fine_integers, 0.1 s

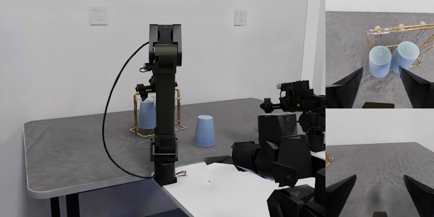R 239 -313 121, 97 -4 -24, -5 -100 -4, 94. L 376 187 171, 72 0 -70, 2 -100 1, 74. Camera -806 684 449, 88 -41 -24, -42 -91 0
23944,-31274,12112,-24751,1006,-19302,9398,37616,18720,17132,28878,333,12218,7393

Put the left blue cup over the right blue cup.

23945,-31274,12117,-24750,1006,-19303,9397,38392,18757,16579,28871,303,12223,7294
